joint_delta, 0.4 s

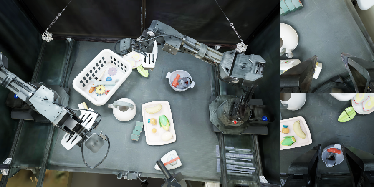R joints -20 18 -28 2 95 -21, 144 -33 250, 0 7 -100, 100 3 0, 37. L joints -30 -10 15 0 74 2, -164 175 219, -9 -17 -98, -84 54 -1, 44. Camera -249 -24 942, 34 2 -94, 6 -100 0

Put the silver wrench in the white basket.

R500461585478485502501 L500500500500500500501
